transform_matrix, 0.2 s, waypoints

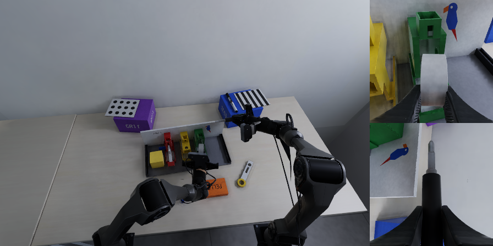R 462 -227 192, 66 62 -43, 47 10 88, 20. L 356 -59 66, 92 -15 -35, -16 -99 2, 24. Camera -77 17 874, 62 -1 -79, -6 -100 -3
right matrix: -0.582 0.472 0.662 0.462 0.782 0.101 0.615 -0.227 0.223 0.876 -0.428 0.192; gripper: 0.020
left matrix: 0.347 -0.159 0.924 0.356 -0.042 -0.987 -0.155 -0.059 0.937 0.015 -0.349 0.066; gripper: 0.024

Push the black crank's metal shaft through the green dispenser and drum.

right matrix: -0.546 0.630 0.553 0.457 0.749 0.071 0.659 -0.215 0.376 0.774 -0.510 0.110; gripper: 0.000
left matrix: 0.347 -0.159 0.924 0.357 -0.041 -0.987 -0.155 -0.059 0.937 0.016 -0.349 0.067; gripper: 0.000
